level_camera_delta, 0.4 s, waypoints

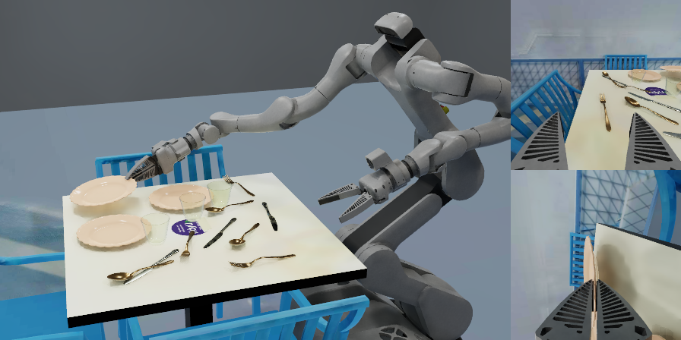R -440 751 1971, -77 34 -55, 27 94 20, 5. L 212 675 1530, -87 37 -31, -33 1 94, 119. Camera 822, 0 34 94, 100 0 0

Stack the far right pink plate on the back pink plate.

R529504359497487502495 L500500500500500500499
